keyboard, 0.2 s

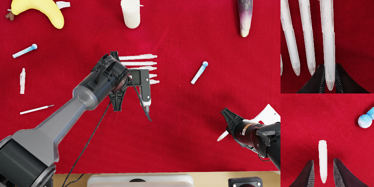R 277 806 -70, 0 100 -1, 66 -1 -75, 21. L -72 806 67, -3 100 -4, 6 -3 -100, 10. Camera 853, -1 100 5, 100 1 0

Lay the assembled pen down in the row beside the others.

L> a1 x10
